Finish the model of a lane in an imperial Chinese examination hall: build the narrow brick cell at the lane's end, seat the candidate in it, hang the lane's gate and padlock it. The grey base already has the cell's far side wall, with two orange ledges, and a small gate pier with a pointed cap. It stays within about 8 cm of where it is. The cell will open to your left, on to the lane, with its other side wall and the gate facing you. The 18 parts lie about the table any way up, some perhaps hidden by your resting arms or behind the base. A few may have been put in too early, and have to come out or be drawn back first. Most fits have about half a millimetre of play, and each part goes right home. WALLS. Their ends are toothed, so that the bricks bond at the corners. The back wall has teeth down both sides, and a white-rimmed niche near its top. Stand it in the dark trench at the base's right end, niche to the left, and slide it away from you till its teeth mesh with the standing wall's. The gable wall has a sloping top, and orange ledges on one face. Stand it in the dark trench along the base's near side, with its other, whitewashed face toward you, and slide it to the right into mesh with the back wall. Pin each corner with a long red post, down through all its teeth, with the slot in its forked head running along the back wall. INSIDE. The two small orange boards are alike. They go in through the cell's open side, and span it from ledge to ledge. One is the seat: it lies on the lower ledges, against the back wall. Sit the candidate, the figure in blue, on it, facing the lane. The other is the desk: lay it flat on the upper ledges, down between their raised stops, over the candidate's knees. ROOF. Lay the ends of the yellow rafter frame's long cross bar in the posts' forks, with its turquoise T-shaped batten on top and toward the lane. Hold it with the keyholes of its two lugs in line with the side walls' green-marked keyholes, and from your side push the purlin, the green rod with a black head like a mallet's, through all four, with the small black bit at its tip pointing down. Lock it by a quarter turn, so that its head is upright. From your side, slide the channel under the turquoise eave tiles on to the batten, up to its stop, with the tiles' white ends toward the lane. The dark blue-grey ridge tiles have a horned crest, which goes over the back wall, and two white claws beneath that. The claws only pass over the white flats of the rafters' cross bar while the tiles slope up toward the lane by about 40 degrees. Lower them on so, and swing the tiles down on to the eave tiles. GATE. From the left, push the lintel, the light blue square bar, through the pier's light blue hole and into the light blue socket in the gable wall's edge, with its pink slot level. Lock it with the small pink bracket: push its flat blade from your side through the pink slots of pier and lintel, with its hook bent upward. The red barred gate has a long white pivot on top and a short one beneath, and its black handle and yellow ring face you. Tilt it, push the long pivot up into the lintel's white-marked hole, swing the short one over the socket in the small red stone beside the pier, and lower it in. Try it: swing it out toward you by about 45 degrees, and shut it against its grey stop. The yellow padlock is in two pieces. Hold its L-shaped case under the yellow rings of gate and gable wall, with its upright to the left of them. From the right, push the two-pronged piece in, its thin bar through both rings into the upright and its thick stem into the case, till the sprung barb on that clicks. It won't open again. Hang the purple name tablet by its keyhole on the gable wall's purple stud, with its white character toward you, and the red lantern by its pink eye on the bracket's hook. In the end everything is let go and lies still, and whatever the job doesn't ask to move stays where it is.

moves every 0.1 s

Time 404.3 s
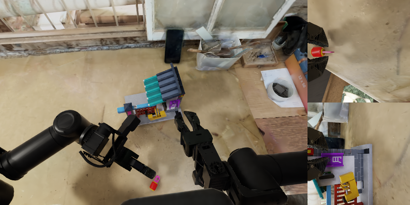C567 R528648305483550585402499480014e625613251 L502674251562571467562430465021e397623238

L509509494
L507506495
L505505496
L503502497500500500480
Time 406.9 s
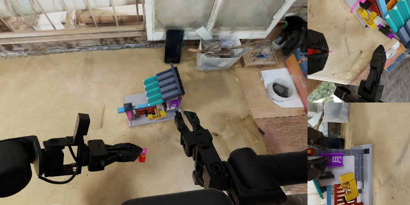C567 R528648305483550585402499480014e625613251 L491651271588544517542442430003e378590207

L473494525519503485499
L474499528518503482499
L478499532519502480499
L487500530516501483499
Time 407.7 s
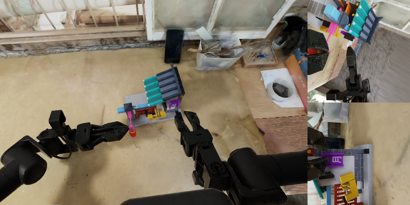C567 R528648305483550585402499480014e625613251 L480649289598501521520463409003e382609206

L500498504
L500498502
L500498502
L500498501
L500498501
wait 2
L500499502
L500500503
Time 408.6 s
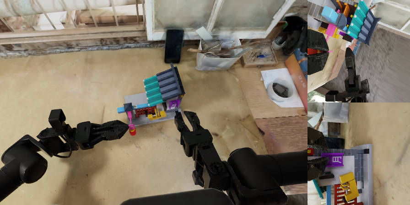C567 R528648305483550585402499480014e625613251 L480648290598500522520464409003e382610207

L499501504
L499501504501500500499
L499501505
L499501505
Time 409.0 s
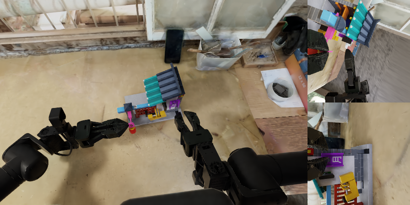C567 R528648305483550585402499480014e625613251 L480648292598500522520464409003e383612207

L499502504
L500503503502500500499
L500503503503501501499
L500503503
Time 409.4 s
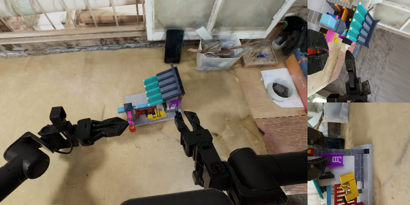C567 R528648305483550585402499480014e625613251 L480649293598500521520467408003e383614208

L499502502503500501498
L500501501505500501499
L500501501506500501499
L500501501506500501499
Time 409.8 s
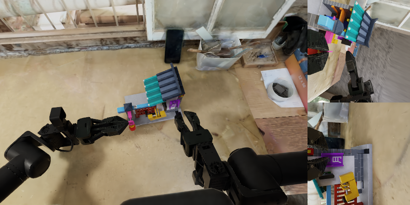C567 R528648305483550585402499480014e625613251 L479649294598500521520474405003e384615208

L499502501506500501499
L499502501506500501498
L500502501505500501498
L500501501505500501499
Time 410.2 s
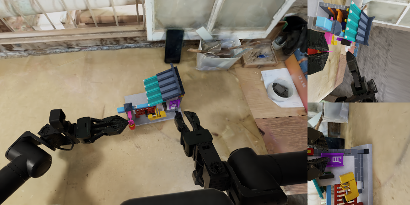C567 R528648305483550585402499480014e625613251 L479650294598500521521483404003e385617208

L500501501506500501499
L500502501506500501499
L500502501505500501498
L500502500504500501499
